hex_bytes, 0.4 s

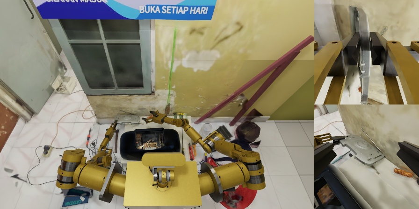R -89 1320 782, -70 53 49, 64 14 76, 91. L -402 1528 821, 17 36 92, 3 -93 36, 15. Camera 1787, 1 83 56, 100 -1 0

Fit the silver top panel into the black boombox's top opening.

8008008008008008000007FB8267D57CB800805FFF
